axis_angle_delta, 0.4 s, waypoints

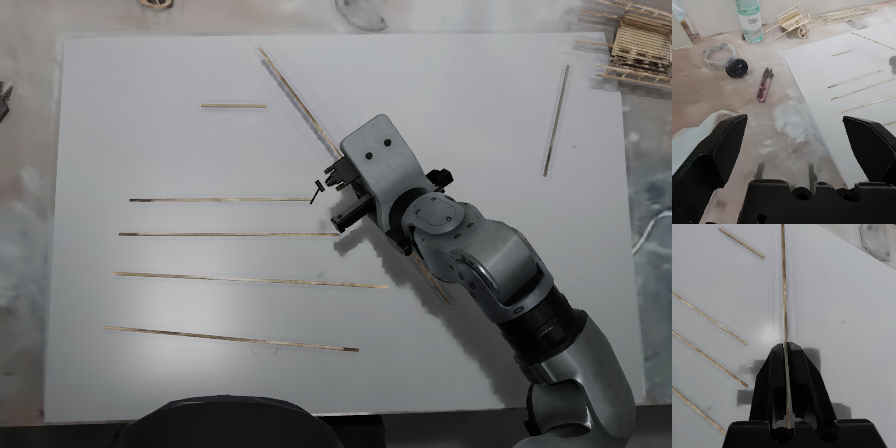R 307 -104 48, 47 36 -81, 60 -80 -1, 2. L 156 281 181, 77 -30 -57, -34 -94 3, 82. Camera 143 13 848, 14 -12 -98, 2 -99 12

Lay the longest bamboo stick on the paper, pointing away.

right position: -2.1 -6.6 0.3; rotation: 0.01 -0.03 -1.00 29.3; gripper: 0.0
left position: 0.0 0.0 0.0
